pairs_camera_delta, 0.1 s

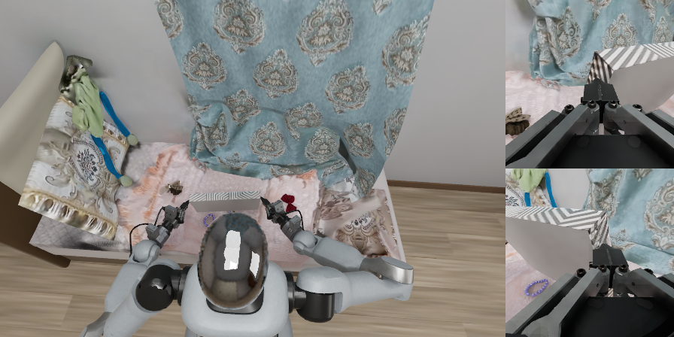R 41 143 1290, -60 -58 56, 80 -42 42, 0. L -302 154 1268, 46 -64 62, 89 34 -31, 0. Camera 1390, 3 -54 -84

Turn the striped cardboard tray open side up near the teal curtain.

R: position x=-2 y=-19 z=+7 rotation rx=+1.7 ry=+0.1 rz=+0.7 | L: position x=+12 y=-22 z=+11 rotation rx=+1.6 ry=+1.6 rz=+2.1
